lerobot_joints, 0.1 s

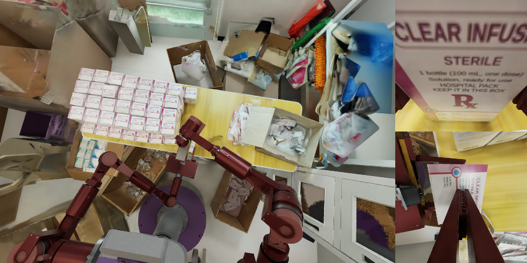R joints 61 93 -23 -69 119 77 -19, 465 -53 136, 0 -1 -100, 99 -11 0, 0. L joints -22 100 32 -101 0 106 -120, 457 -52 56, 96 -10 -26, -10 -99 0, 73. Camera 428 -113 1022, 13 2 -99, 16 -99 0
{"right_j1.pos": 61.3, "right_j2.pos": 92.8, "right_j3.pos": -23.0, "right_j4.pos": -69.5, "right_j5.pos": 118.9, "right_j6.pos": 77.1, "right_j7.pos": -19.4, "right_grip.pos": 0, "left_j1.pos": -21.9, "left_j2.pos": 99.9, "left_j3.pos": 32.4, "left_j4.pos": -101.1, "left_j5.pos": 0.3, "left_j6.pos": 106.5, "left_j7.pos": -120.4, "left_grip.pos": 80}

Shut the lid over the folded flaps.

{"right_j1.pos": 60.9, "right_j2.pos": 93.0, "right_j3.pos": -23.3, "right_j4.pos": -69.9, "right_j5.pos": 118.5, "right_j6.pos": 76.5, "right_j7.pos": -18.9, "right_grip.pos": 0, "left_j1.pos": -21.8, "left_j2.pos": 99.9, "left_j3.pos": 32.4, "left_j4.pos": -101.3, "left_j5.pos": 0.4, "left_j6.pos": 106.5, "left_j7.pos": -120.4, "left_grip.pos": 73}
